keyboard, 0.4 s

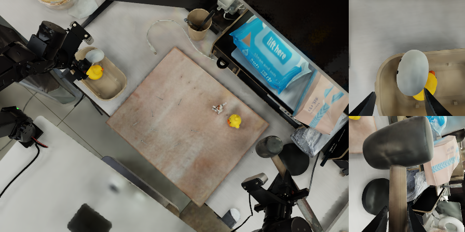R 289 875 1, 34 50 80, 51 -81 29, 20. L -274 941 348, 33 88 33, 71 0 -71, 59. Camera 1022, 0 98 18, 100 0 0

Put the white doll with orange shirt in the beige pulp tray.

R> x20 L> a4 r37 s4
